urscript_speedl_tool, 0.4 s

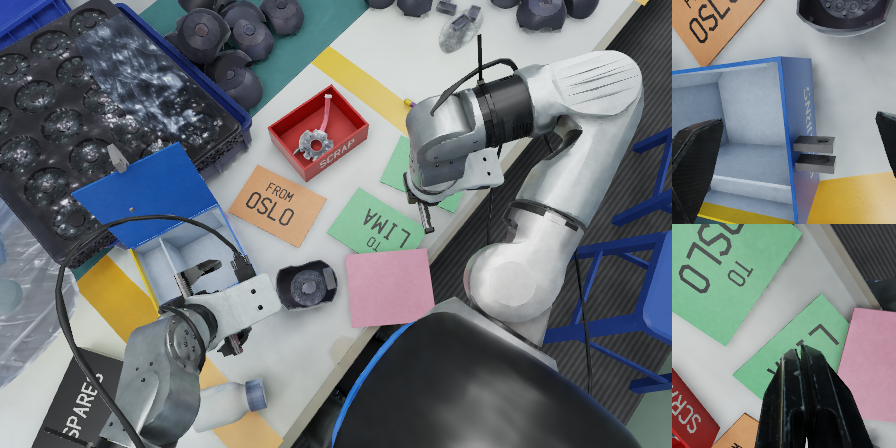R 131 588 227, 13 99 10, 19 7 -98, 0. L -143 578 84, 12 90 42, 38 35 -86, 82. Camera 690, 0 95 31, 100 0 0

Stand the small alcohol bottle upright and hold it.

speedl(in_tool([0.000, 0.000, 0.000, 0.00, 0.00, 0.00]), a=5) # right
rq_move(255) # right
speedl(in_tool([-0.104, 0.189, -0.069, -0.54, -0.43, 0.11]), a=5) # left
rq_move(0) # left
